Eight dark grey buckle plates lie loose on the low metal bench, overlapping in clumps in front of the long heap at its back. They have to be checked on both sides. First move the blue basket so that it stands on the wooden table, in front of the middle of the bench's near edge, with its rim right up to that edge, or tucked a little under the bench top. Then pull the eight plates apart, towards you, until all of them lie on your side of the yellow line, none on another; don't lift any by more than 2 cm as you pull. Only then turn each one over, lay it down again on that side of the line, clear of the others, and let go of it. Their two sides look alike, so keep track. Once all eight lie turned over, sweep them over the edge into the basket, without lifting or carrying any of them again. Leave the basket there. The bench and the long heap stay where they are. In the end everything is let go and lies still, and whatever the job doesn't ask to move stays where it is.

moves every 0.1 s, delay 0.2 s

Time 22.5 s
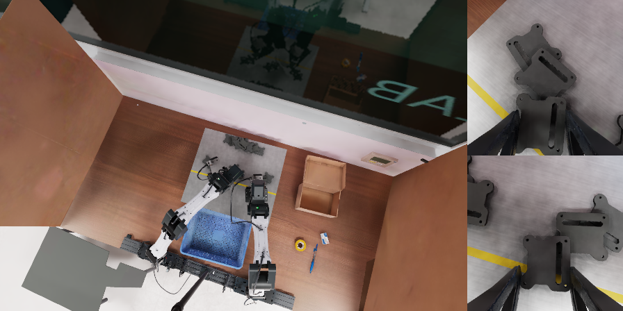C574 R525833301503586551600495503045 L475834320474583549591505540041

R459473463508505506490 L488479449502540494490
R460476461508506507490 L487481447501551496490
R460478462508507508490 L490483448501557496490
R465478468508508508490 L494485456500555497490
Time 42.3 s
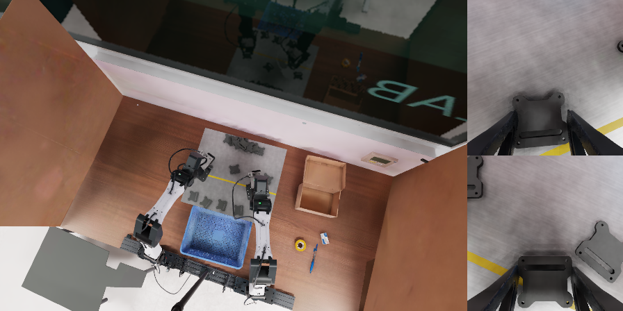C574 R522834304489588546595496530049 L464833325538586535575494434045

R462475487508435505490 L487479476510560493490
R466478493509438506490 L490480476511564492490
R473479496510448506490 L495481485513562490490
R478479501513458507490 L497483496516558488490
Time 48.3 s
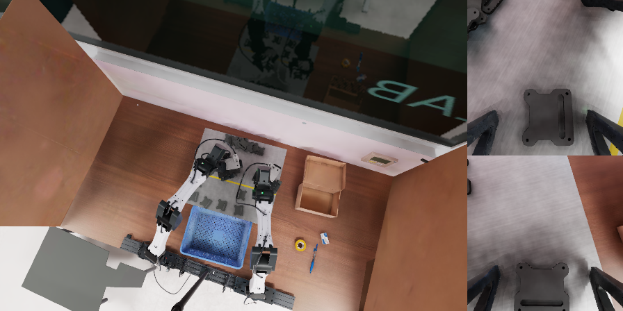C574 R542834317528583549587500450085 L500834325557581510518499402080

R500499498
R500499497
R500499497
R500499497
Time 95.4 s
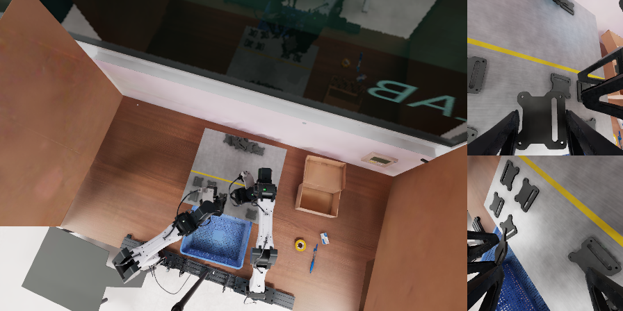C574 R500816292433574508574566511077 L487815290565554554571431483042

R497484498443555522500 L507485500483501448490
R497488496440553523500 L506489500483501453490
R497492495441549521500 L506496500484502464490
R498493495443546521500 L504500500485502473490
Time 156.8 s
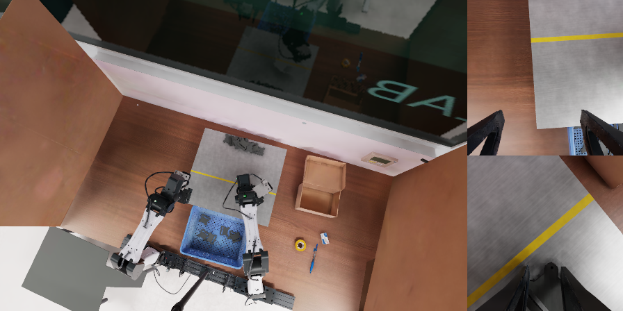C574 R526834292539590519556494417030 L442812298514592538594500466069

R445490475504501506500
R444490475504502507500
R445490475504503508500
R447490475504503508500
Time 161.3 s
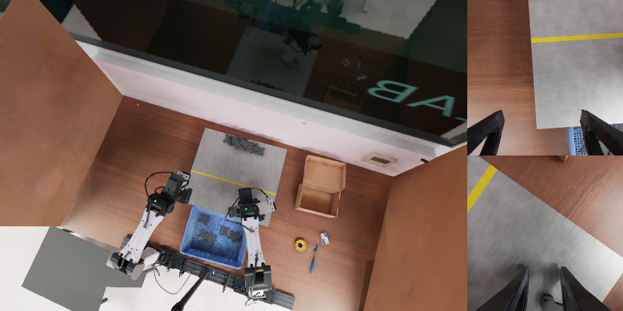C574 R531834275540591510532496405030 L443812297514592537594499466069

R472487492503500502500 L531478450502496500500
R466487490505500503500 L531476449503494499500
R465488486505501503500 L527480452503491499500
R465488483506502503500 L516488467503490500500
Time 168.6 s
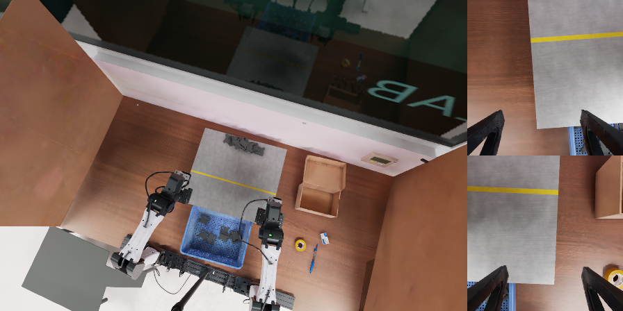C574 R539813271510591539597500477070 L442812298513592537594500466069

hold
hold
hold
hold
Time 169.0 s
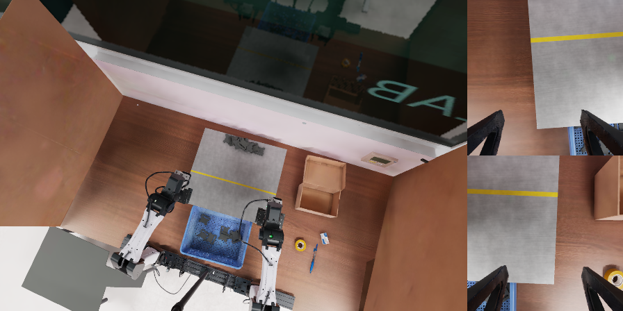C574 R539813271510591540597500477070 L442812298513592537594500466069

hold
hold
hold
hold
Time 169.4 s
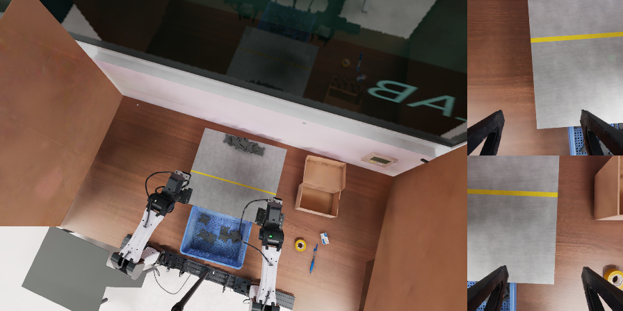C574 R539813271510591540597500477070 L442812298513592537594500466069

hold
hold
hold
hold
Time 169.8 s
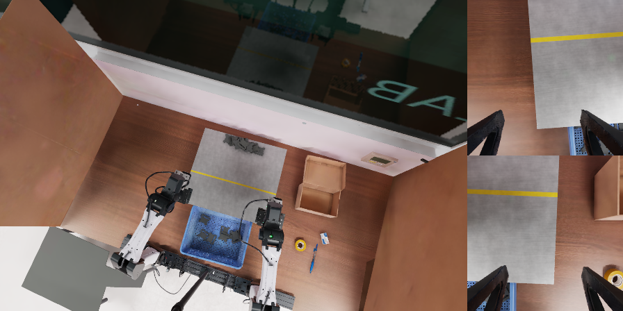C574 R539813271510591540597500477070 L442812298513592537594500466069

hold
hold
hold
hold
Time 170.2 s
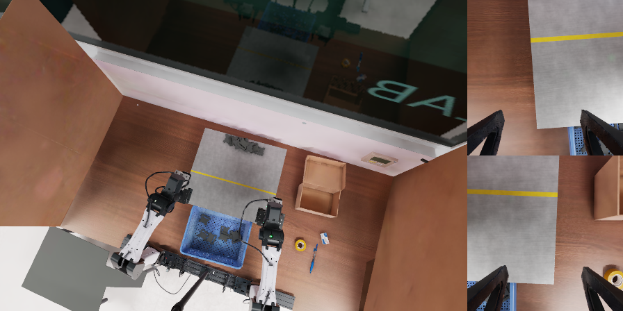C574 R539813271510591540597500477070 L442812298513592537594500466069

done
